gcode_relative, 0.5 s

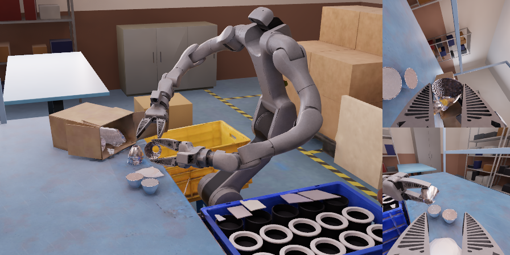R 534 22 172, 49 78 -39, 85 -53 -1, 83. L 547 165 164, 69 -72 -5, -16 -22 96, 71. Camera 968 1747 857, -32 -88 -34, -94 34 0

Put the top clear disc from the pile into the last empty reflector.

T1 G91 G1 X5.7 Y2.0 Z-37.3 A-11.2 B6.9 C-1.9 S84.1
T2 G91 G1 X-9.4 Y33.1 Z-23.9 A17.2 B-10.4 C-1.9 S65.8
